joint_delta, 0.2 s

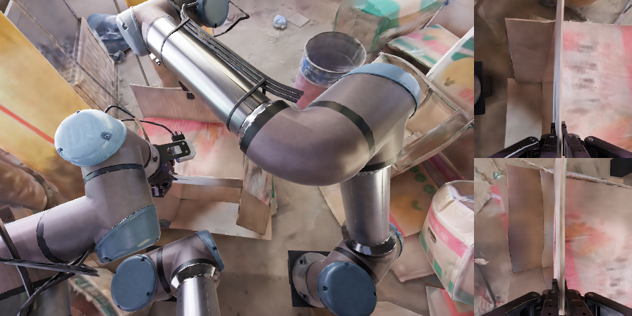R joints -47 -127 -52 -102 105 -45, 551 181 439, -31 9 -95, -95 3 31, 5. L joints -67 -42 -133 -85 85 116, 261 195 431, 18 -2 -98, 98 -4 18, 6. Camera 82 0 945, 42 3 -91, 3 -100 -1

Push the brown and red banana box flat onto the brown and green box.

R503495506501502503496 L512502496499497512494
